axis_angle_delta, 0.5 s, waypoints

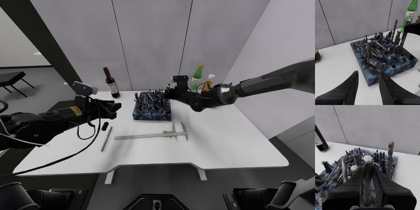R 438 -72 169, 82 45 -35, 43 -89 -14, 16. L 293 169 202, 82 -38 -43, -43 -90 -1, 32. Camera 17 -11 456, 73 0 -68, 0 -100 0

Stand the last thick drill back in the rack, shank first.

right position: -1.3 0.7 -2.4; rotation: -0.52 -0.73 0.44 7.7; gripper: 0.0
left position: 0.0 0.0 0.0; rotation: 0.58 0.34 -0.74 0.1; gripper: 3.2
